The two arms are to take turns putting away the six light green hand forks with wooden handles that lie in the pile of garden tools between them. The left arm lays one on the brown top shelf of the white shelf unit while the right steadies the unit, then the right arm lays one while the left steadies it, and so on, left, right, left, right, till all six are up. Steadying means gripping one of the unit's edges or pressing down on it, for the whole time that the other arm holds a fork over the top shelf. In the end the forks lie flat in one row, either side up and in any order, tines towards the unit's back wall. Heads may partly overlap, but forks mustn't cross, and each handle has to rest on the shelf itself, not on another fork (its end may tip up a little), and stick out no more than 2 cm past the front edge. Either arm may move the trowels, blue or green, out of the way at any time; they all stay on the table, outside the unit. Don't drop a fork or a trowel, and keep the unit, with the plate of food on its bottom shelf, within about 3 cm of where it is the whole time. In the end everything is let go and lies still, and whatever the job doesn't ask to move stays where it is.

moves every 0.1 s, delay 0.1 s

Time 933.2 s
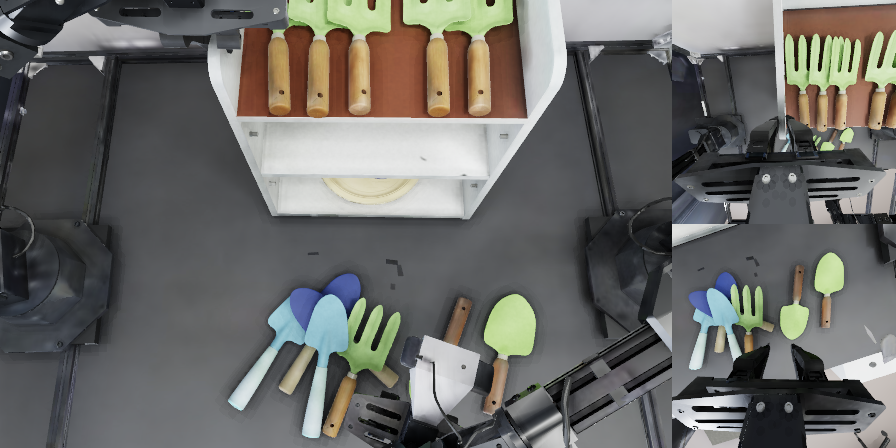C573 R518677241514594532594498465037 L470606325500594533600501497011

R470496501504502502500
R474494502504502502500
R475494502503502503500
R476494502503502503500
R478493503502502503500
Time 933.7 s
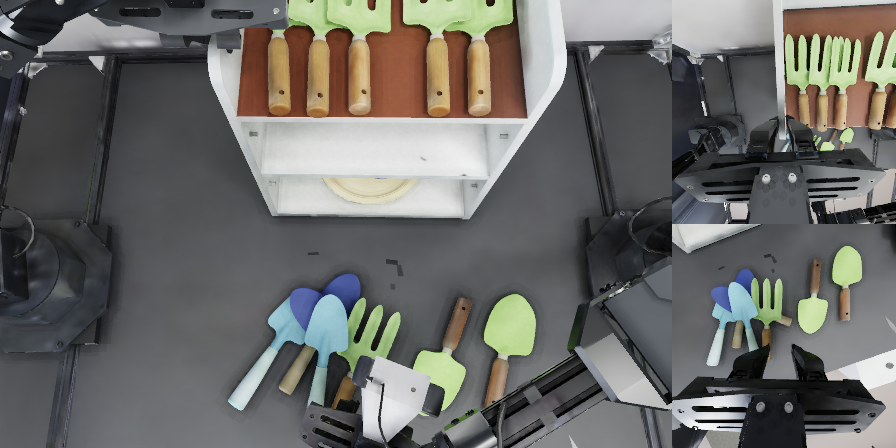C573 R506678240514591539593502462037 L470606325500594533600501497011

R481492502502501502500
R484492504502502502500
R489492503
R489492503
R488491503
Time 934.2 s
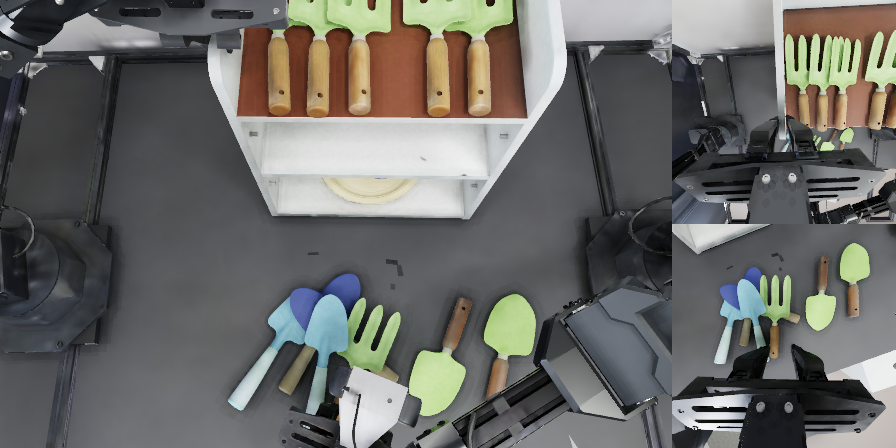C573 R502678239515590541592502462037 L470606325500594533600501497011

R487491503501501503500
R487492504501501503500
R490492504
R493490504
R495490504
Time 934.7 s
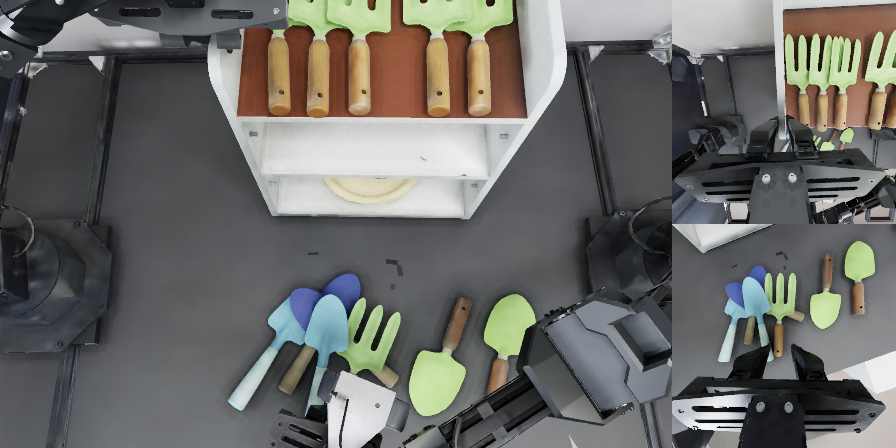C573 R499679239515589543592503462037 L470606325500594533600501497011

R495490504
R495491504
R495490504
R496492504
R498493502
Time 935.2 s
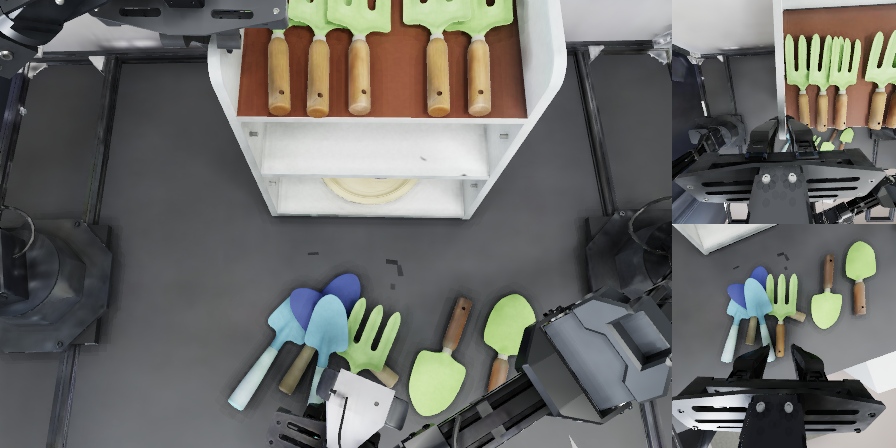C573 R498678240514589543592504461037 L470606325500594533600501497011

R499494500
R499495499
R499494500
R500496500
R500497500
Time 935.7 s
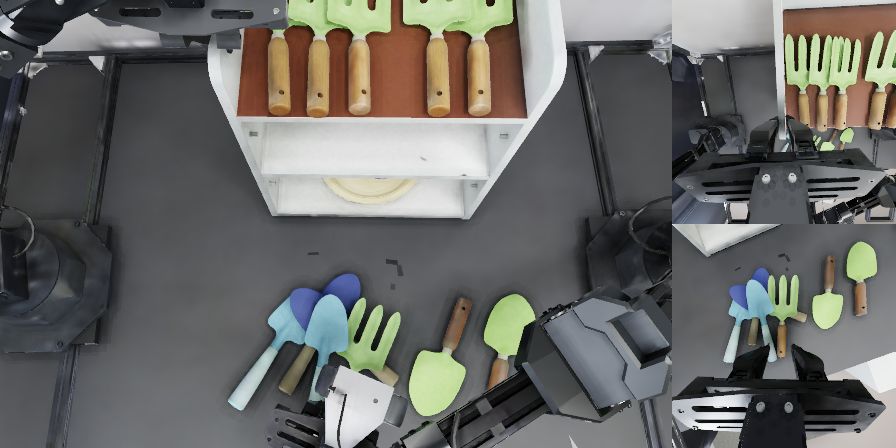C573 R498677240513590542592505461037 L470606325500594533600501497011

hold
hold
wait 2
R501504503499500500500
R502507505497500501500
R503518512494501502500
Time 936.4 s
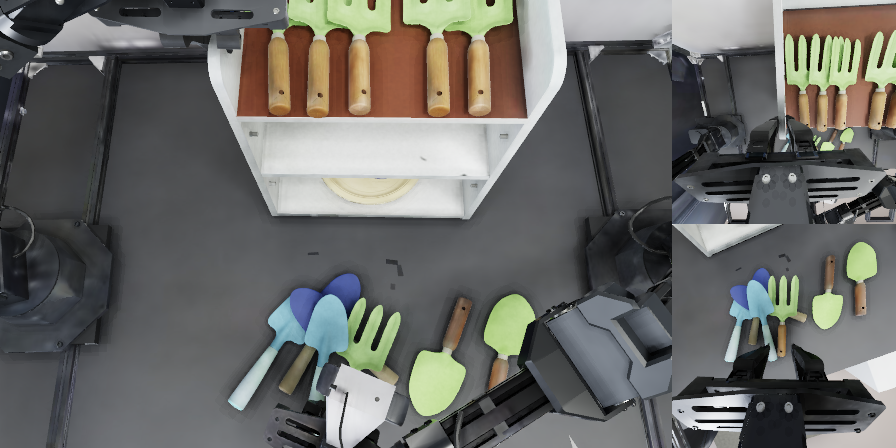C573 R498677241513590541592505461037 L470606325500594533600501497011

R504526518491501504500
R503536516490501504500
R503541511490501504500
R504538505494501502500
R504533502497501500500
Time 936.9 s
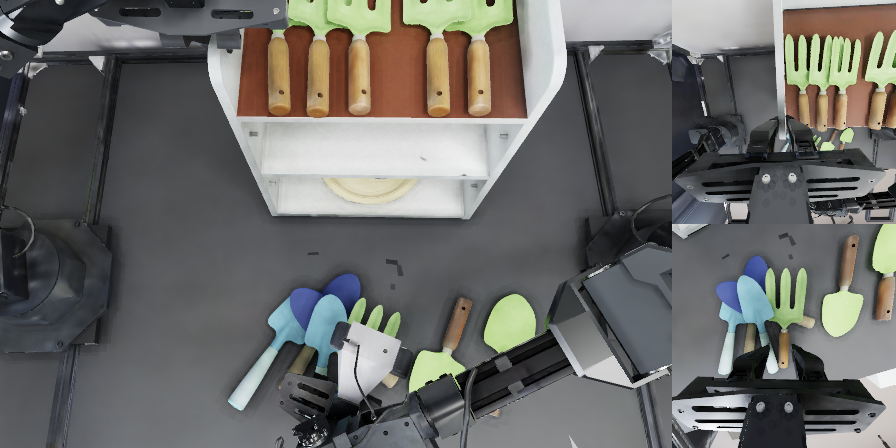C573 R498690247507595529592505460037 L470606325500594533600501497011

R503524502
R503522501
R504518502
R504515502
R504514502
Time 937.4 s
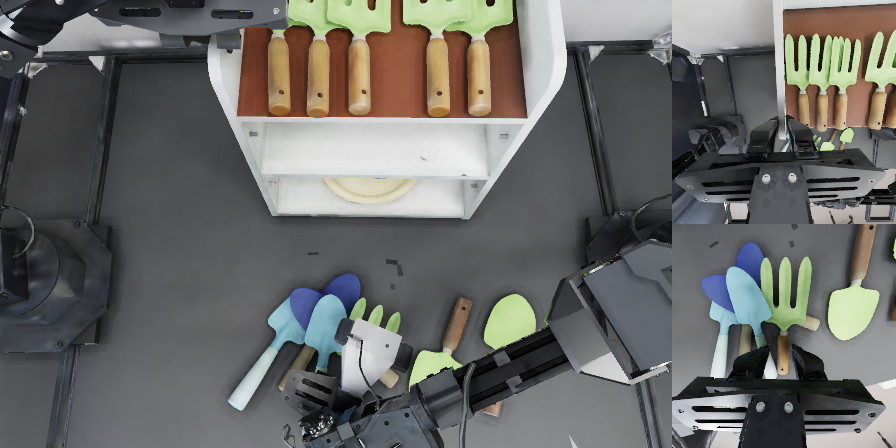C573 R498694247505596527592506461037 L470606325500594533600501497011

R504513502
R504513502
R504513501501501498492
R503510501501501498492
R502507500500500499495
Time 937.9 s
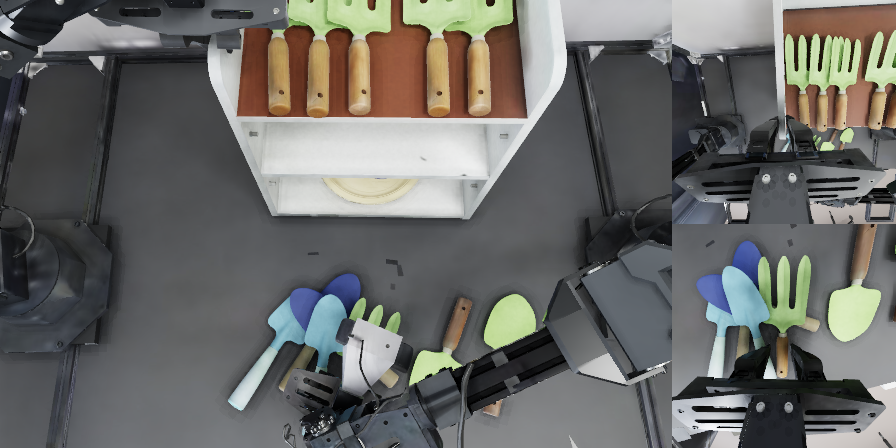C573 R499696247507596528592505460030 L470606325500594533600501497011

R501504501
hold
hold
R501499499500500500470
R500500499500500500470
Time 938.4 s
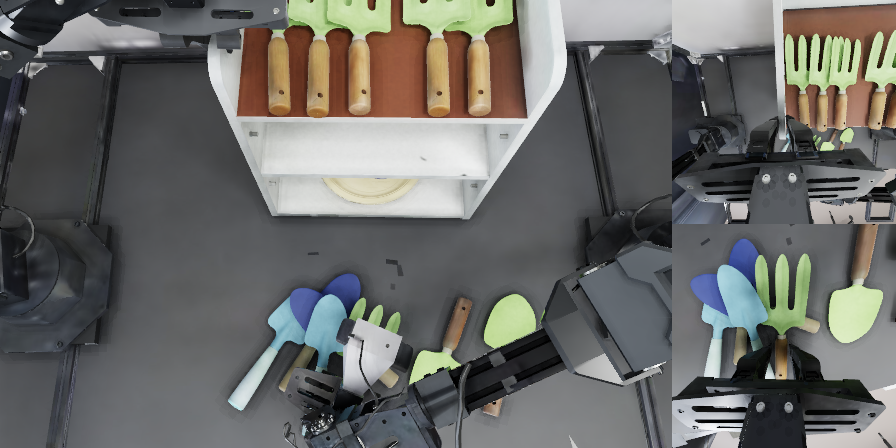C573 R499697247507596528592505460025 L470606325500594533600501497011

R500500500500500500480
R500499500500500500480
R500499500500500500480
R504499498
R508499495
R514494493
R518491490
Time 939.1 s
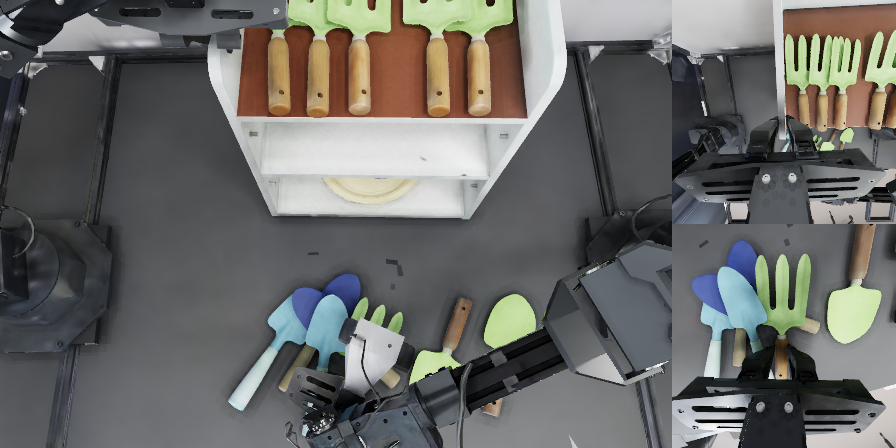C573 R501698248508596528591505459020 L470606325500594533600501497011

R514473489
R509456490
R503447494
R498445496499499503490
R498456495499499503490
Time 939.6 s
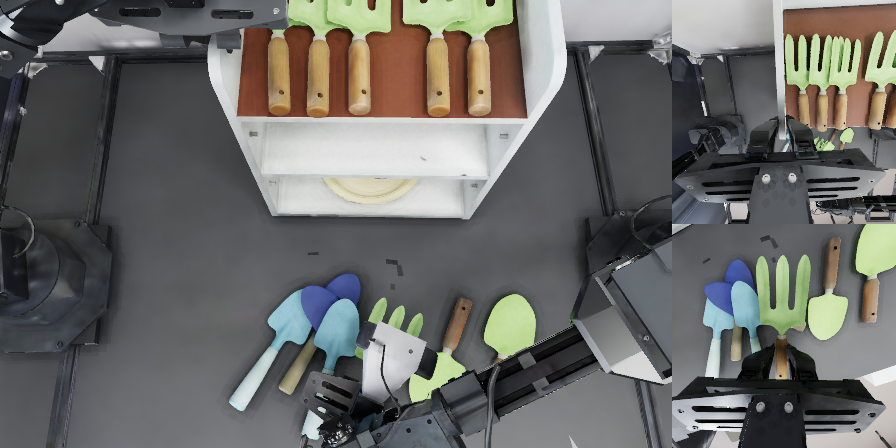C573 R506685246510595529591503458020 L470606325500594533600501497011

R498465495499499503490
R498477495499498502490
R498484496499498502490
R498487495498498503490
R498489495498498503490
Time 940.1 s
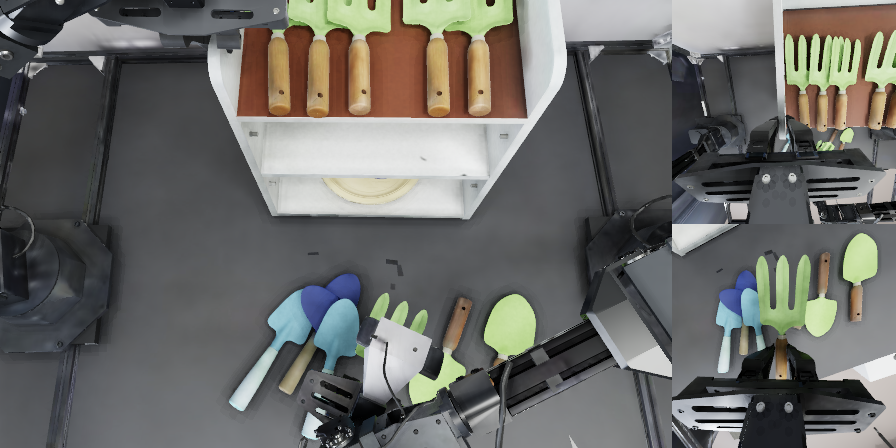C573 R506680246510595529591503458020 L470606325500594533600501497011

R498489495499498503490
R498490496499498502490
R499492497
R498493497
R499496498
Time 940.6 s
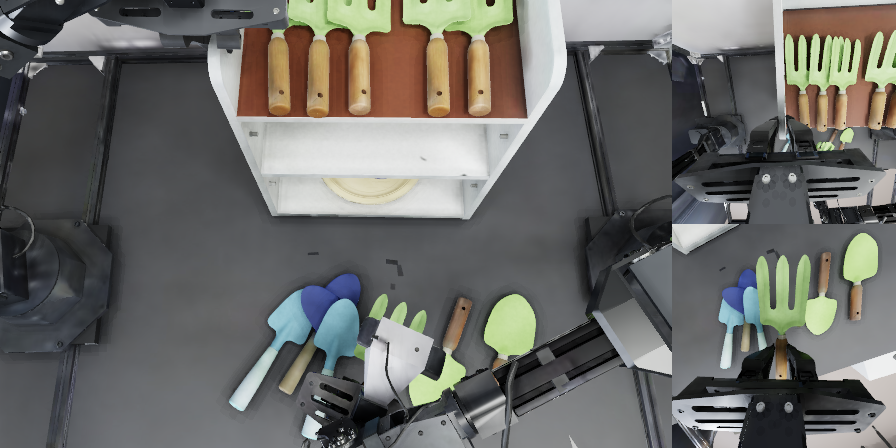C573 R505678245508596528591504459020 L470606325500594533600501497011

hold
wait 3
R500494503500499500490
R501487506500498501490
R502472514500496501490
R503462523500495501490
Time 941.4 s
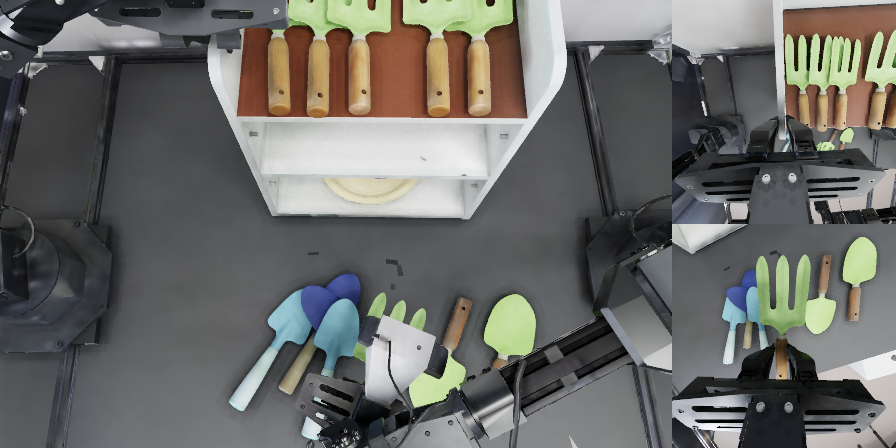C573 R505672245505596528593505463020 L470606325500594533600501497011

R505452530500494501490
R505448536501493502490
R506446537501493502490
R506447535501493501490
R505446535500493501490
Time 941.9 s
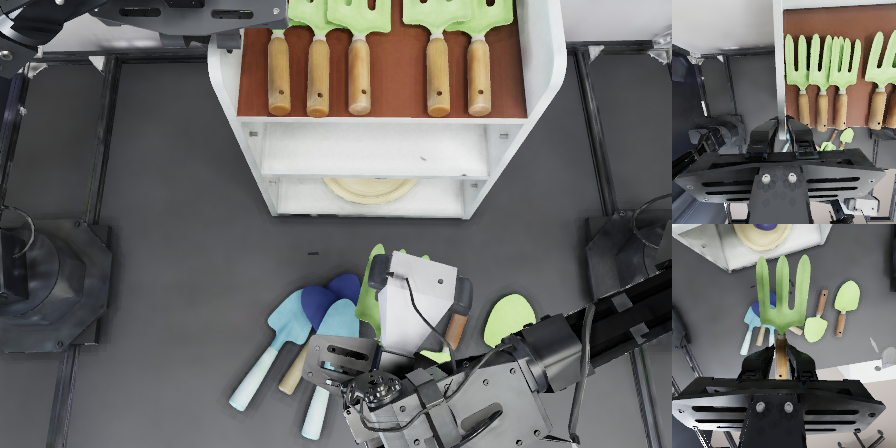C573 R508648257498596528597508476020 L470606325500594533600501497011

R503444535500493502490
R503444535500493502490
R503444534500492502490
R503446536500493502490
R503447537500493502490
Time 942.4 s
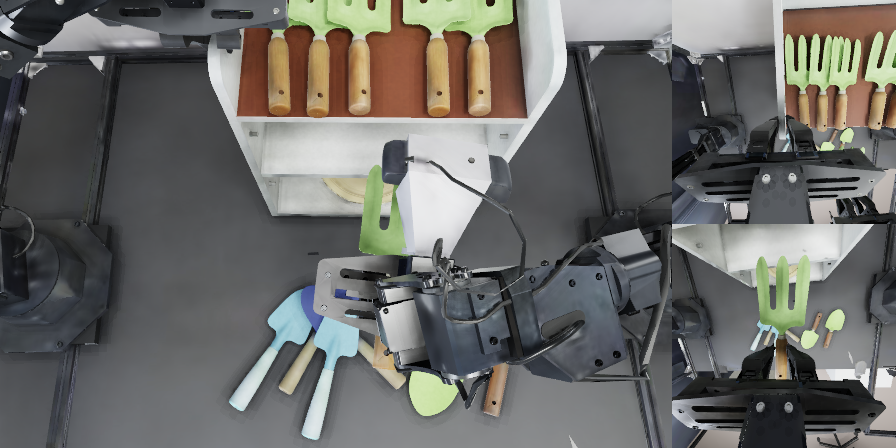C573 R510621271491596526599512491020 L470606325500594533600501497011

R502456546500495501490
R502465554500496500490
R498484555
R496499550
R495507545500501497490
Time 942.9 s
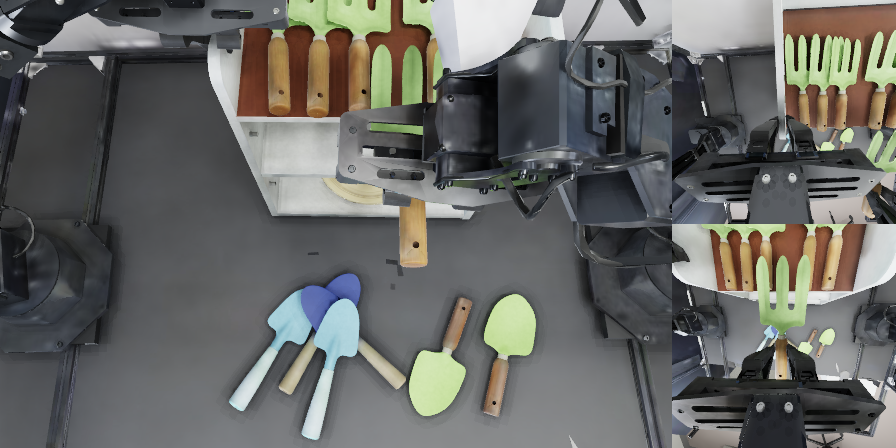C573 R513605292487596525599514497020 L470606325500594533600501497011

R494508529
R495508530
R495510536500501498490
R495511543499501497490
R496511535499502497490
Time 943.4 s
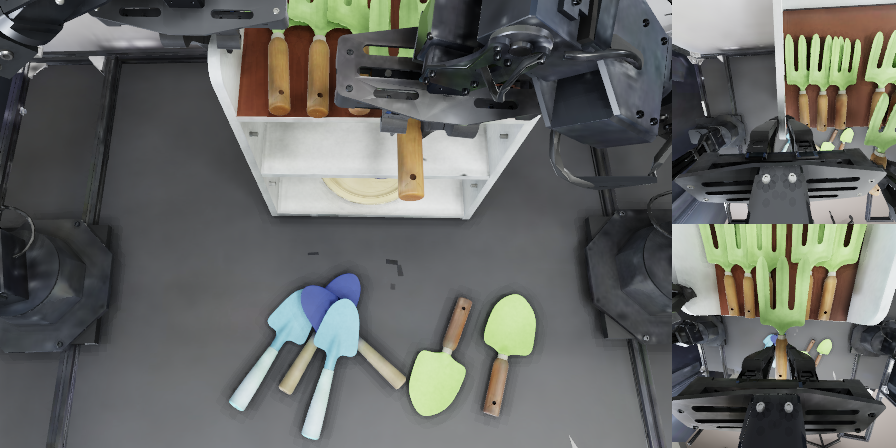C573 R513604304488596525599513499020 L470606325500594533600501497011

R495512535500502497490
R494513536500500497490
R493514541499500497490
R493514535499502497490
R494520528499502497490
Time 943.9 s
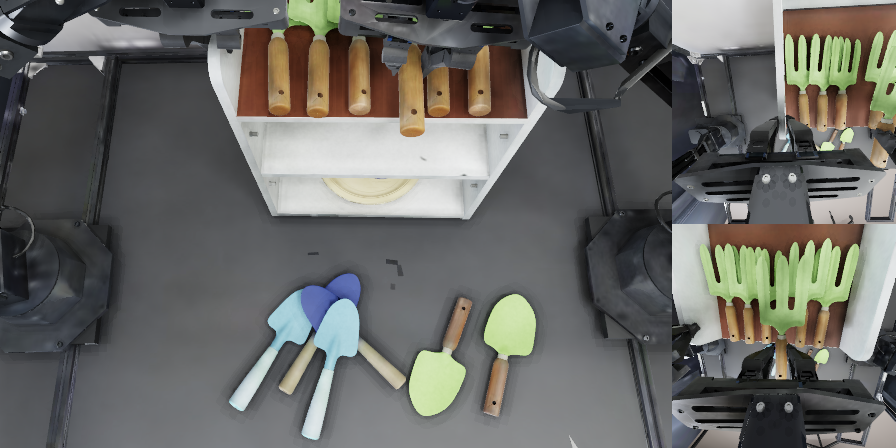C573 R514605321489596525599512497020 L470606325500594533600501497011

R494524521
R494526519
R497521518
R498517516
R498515513
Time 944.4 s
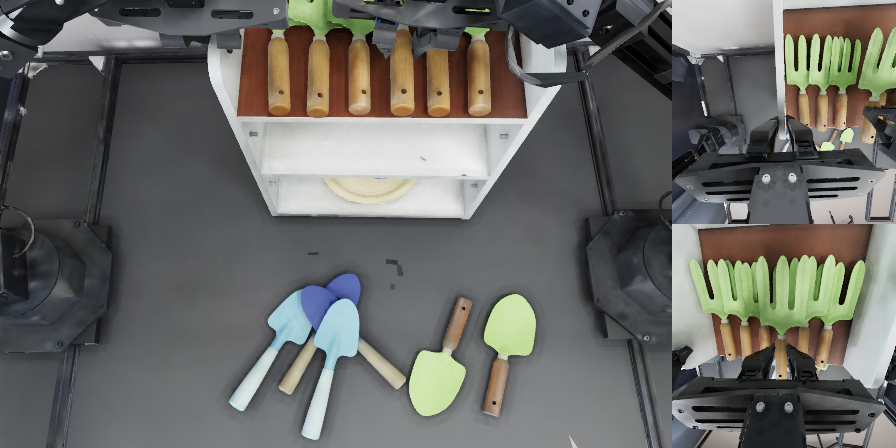C573 R513611327490596525599511497020 L470606325500594533600501497011

R498515510
R498516507
R499515506
R499516506
R499514506
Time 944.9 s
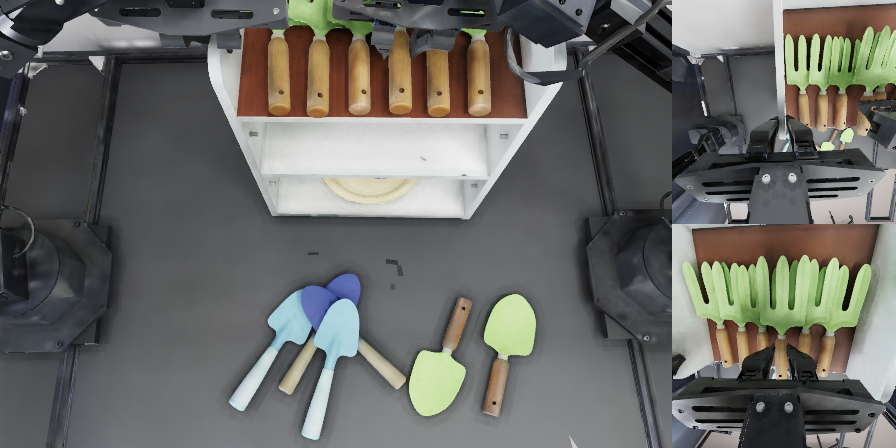C573 R513614329490596525599510498020 L470606325500594533600501497011

R498511505
R498509504
R498508504
R499508504
R499508504
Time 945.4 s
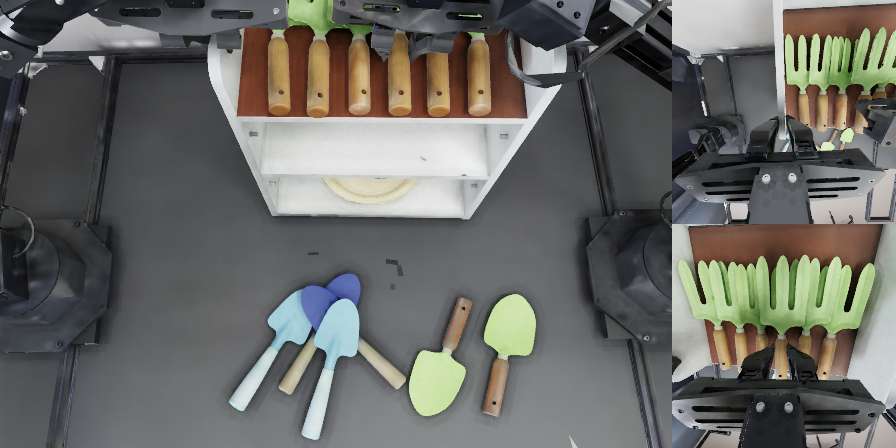C573 R513615329490596525599510498020 L470606325500594533600501497011

R499506503
R499504502
R498504501
R499504501
R499503501
R499503501
R499502501
hold
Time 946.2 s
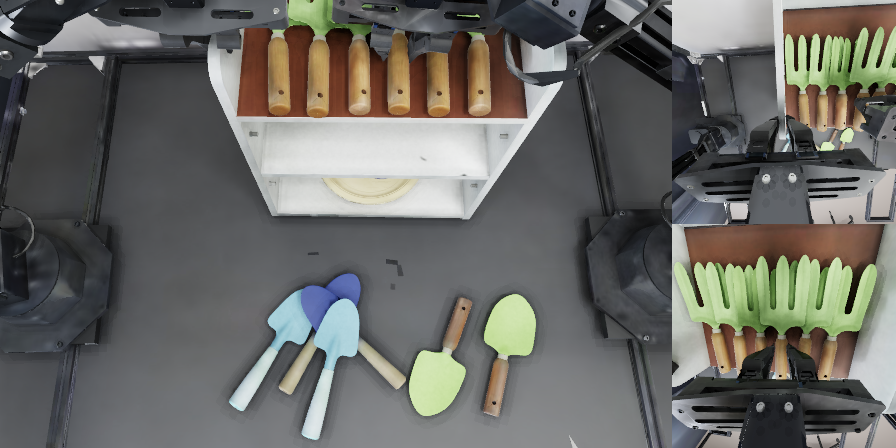C573 R513617330491597525599510497020 L470606325500594533600501497011

hold
hold
hold
hold
hold
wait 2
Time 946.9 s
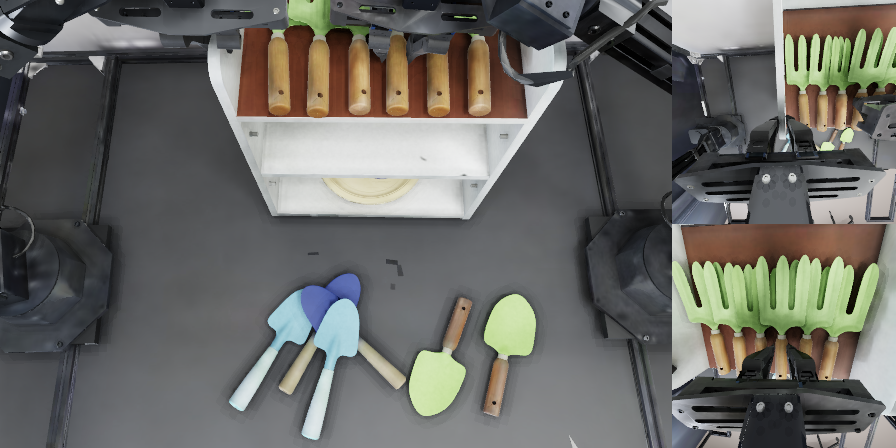C573 R513617330492597524600509497020 L470606325500594533600501497011

hold
hold
R500500500500500500514
R500500500500500500509
R500499500500500500507
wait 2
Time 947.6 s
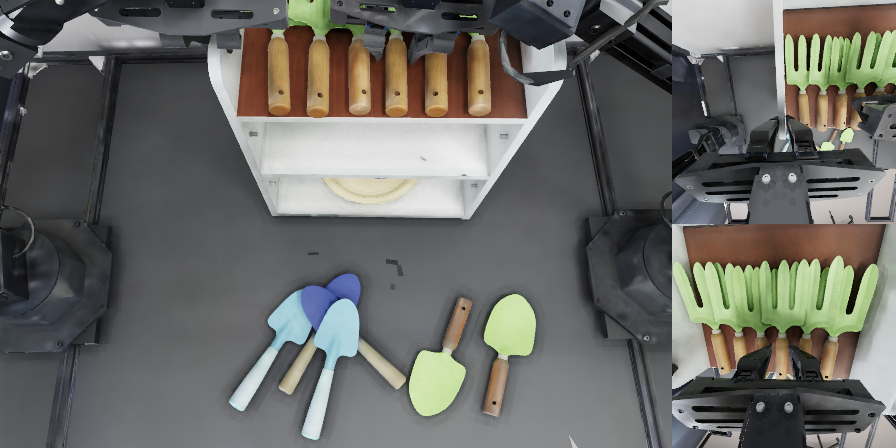C573 R513617330491597524599510497029 L470606325500594533600501497011

hold
R501496500
R501489498
R503477492 L500500500500500500527
R505467488 L500500500500500500527
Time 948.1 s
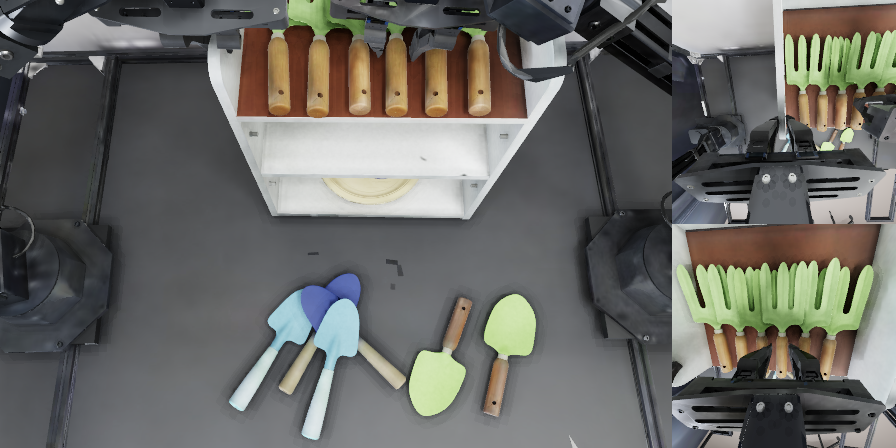C573 R513614330492597524599510496029 L470606325500594533600501497014

R504471487 L500500500500500500521
R512482479 L500499497
R519490471 L500499493
R525489465 L500498491
R520490475 L500499492
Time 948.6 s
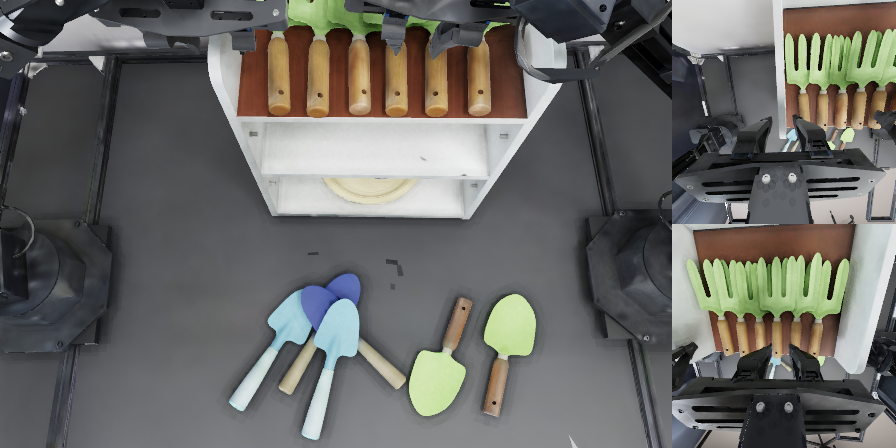C573 R517606323493597524600508495029 L469606324499594533600502497037

R520492476501499501506 L499497485
R524494473500500500506 L499496479
R527492466 L499494472
R519495475 L498494479
R519496477 L497492475
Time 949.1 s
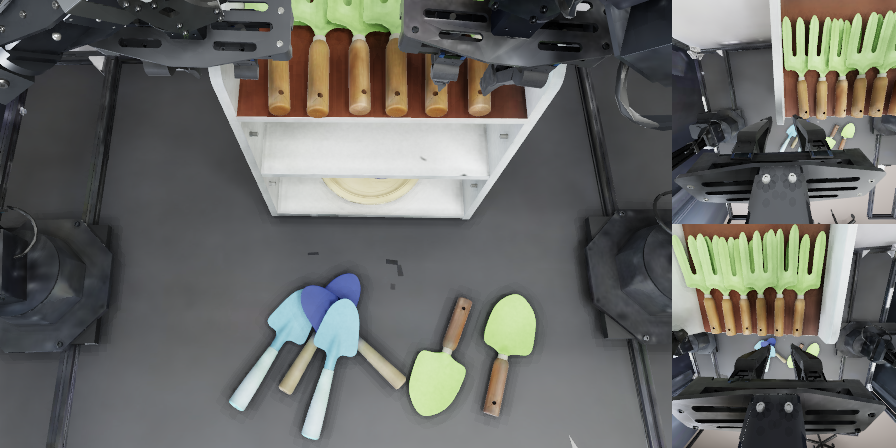C573 R527603311492597524599509496034 L470606317499595533600503496037

R521497477 L496491470
R521496474 L496490466
R515497481 L497491474
R511499488 L494491481501499497500
R508501492 L491490485501499497500
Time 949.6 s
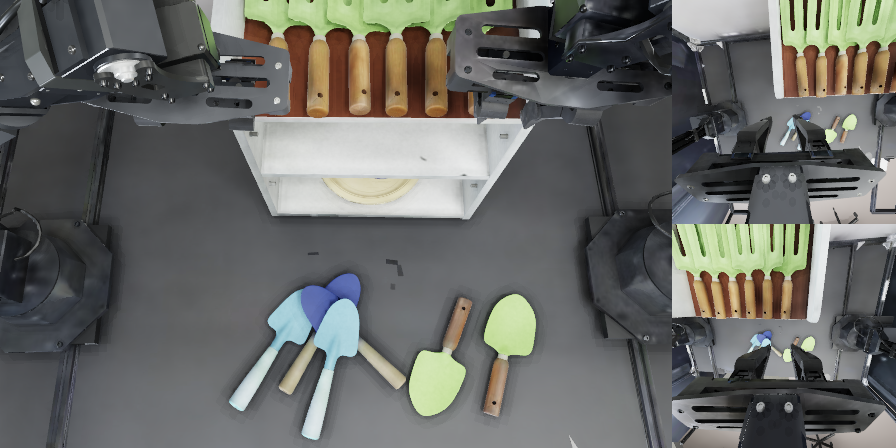C573 R533601302491597524599510496034 L470604306498594533600503496037

R507501493 L490491485
R506501494 L491494486
R505501494 L492496489
R505501495 L493496491
R503501496 L492496493
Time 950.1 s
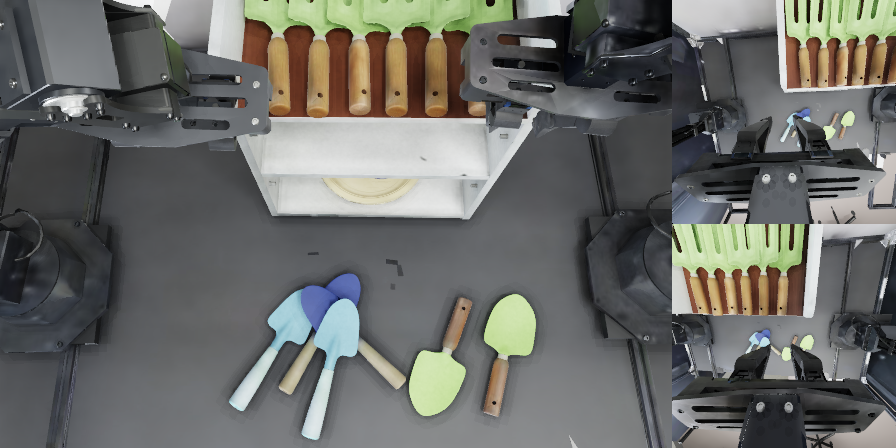C573 R535600300491597524599510496034 L467602300500594534600501496037

R502501497 L491496493
R502502498 L490496494500499498500
R502502498 L493498495
R502502498 L496498497
R501501499 L497499498
